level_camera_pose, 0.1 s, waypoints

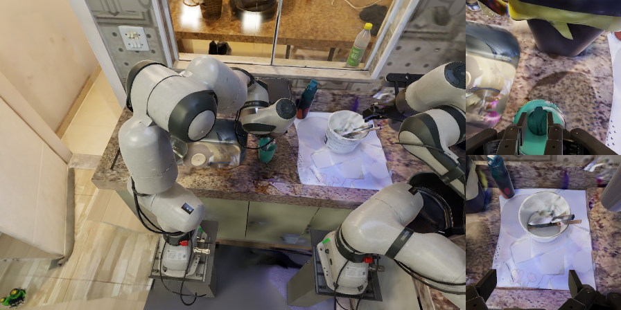R 498 677 617, 4 89 45, 100 0 -9, 89. L 148 902 732, -4 90 42, 99 -1 12, 29. Camera 1241, -1 82 57, 100 1 0
R625669404504589545600500491089 L537726433496590542599499512029

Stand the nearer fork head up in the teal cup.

L522726434496592539600501507029
